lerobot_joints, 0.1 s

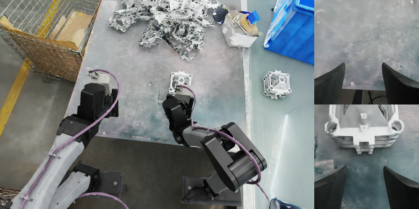R joints 35 96 30 28 34 23, 343 -94 33, 86 -8 -51, -9 -100 1, 58. L joints -15 56 40 -27 -11 -9, 278 185 154, 75 -1 -66, -1 -100 0, 58. Camera -24 -14 875, 39 2 -92, 5 -100 1
{"right_j1.pos": 34.6, "right_j2.pos": 96.1, "right_j3.pos": 30.3, "right_j4.pos": 28.0, "right_j5.pos": 33.9, "right_j6.pos": 22.6, "right_grip.pos": 66, "left_j1.pos": -14.6, "left_j2.pos": 55.8, "left_j3.pos": 40.4, "left_j4.pos": -26.6, "left_j5.pos": -10.6, "left_j6.pos": -9.3, "left_grip.pos": 67}

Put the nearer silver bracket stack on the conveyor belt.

{"right_j1.pos": 32.7, "right_j2.pos": 99.2, "right_j3.pos": 32.1, "right_j4.pos": 30.4, "right_j5.pos": 31.6, "right_j6.pos": 20.8, "right_grip.pos": 67, "left_j1.pos": -14.6, "left_j2.pos": 55.8, "left_j3.pos": 40.4, "left_j4.pos": -26.6, "left_j5.pos": -10.6, "left_j6.pos": -9.3, "left_grip.pos": 67}
